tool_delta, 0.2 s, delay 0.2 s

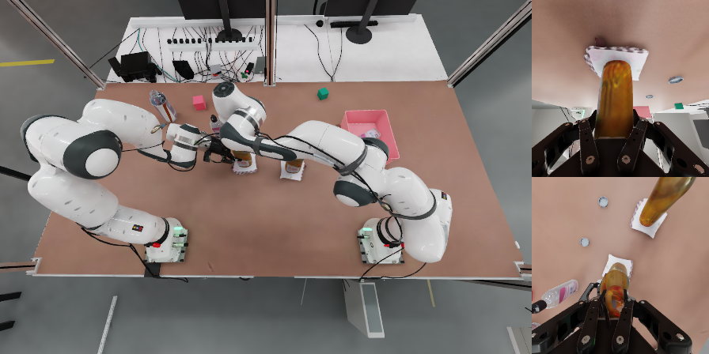R -140 820 477, 0 100 1, 37 1 -93, 38. L -142 926 484, 83 56 -4, 5 0 100, 69. Camera 1051, -1 93 36, 100 1 0

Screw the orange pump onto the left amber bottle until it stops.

R501500499499499498539 L500500500500500500460
